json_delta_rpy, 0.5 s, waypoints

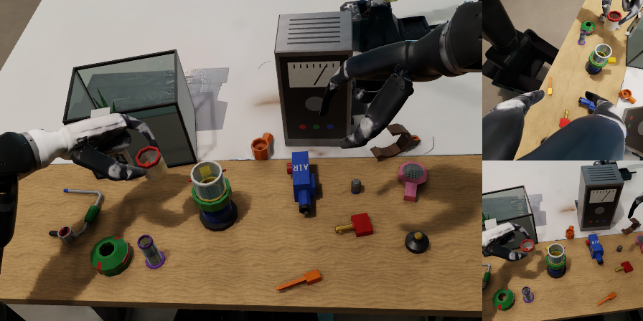R 430 -157 257, -36 60 -72, 87 49 -2, 52, tips -18 68 182, -20 141 190, -26 87 129, -44 91 126, -64 96 121. L 435 119 163, -14 -82 -56, 98 -20 5, 35, tips 10 93 158, 9 157 163, 19 114 109, 37 109 105, 54 114 103. Camera 12 -189 710, 60 23 -76, 19 -97 -14

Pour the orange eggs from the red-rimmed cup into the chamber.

{"right": {"position": {"x": 0.1, "y": -0.1, "z": 0.0}, "rotation": {"roll": -0.1, "pitch": 0.0, "yaw": -0.1}, "grip": 0.67, "thumb": {"thumb_x": 0.0, "thumb_y": 0.4, "thumb_z": 0.0}, "index": {"index_x": 0.0, "index_y": -0.3, "index_z": 0.0}}, "left": {"position": {"x": 35.7, "y": -25.0, "z": -24.6}, "rotation": {"roll": 2.1, "pitch": 2.0, "yaw": 0.4}, "grip": 0.00, "thumb": {"thumb_x": 0.0, "thumb_y": -0.1, "thumb_z": 0.0}, "ring": {"ring_x": 0.0, "ring_y": 0.0, "ring_z": -0.1}}}
